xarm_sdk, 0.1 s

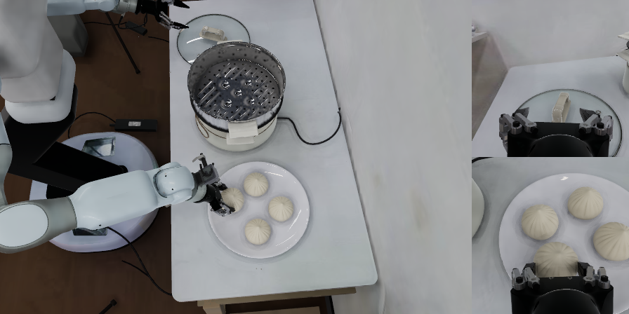R 530 -357 33, 49 12 -86, 23 -97 -1, 69. L 430 338 113, 91 -2 -41, -7 -99 -11, 90. Camera 511 -785 1190, 4 45 -89, 100 -9 0
right.set_servo_cartesian([530.0, -356.6, 32.9, -179.5, -30.4, 13.2])
right.set_gripper_position(656)
left.set_servo_cartesian([430.5, 338.3, 112.8, -164.9, -65.2, -17.8])
left.set_gripper_position(850)

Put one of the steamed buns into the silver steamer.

right.set_servo_cartesian([531.4, -356.5, 78.5, -180.0, -30.7, 13.5])
right.set_gripper_position(633)
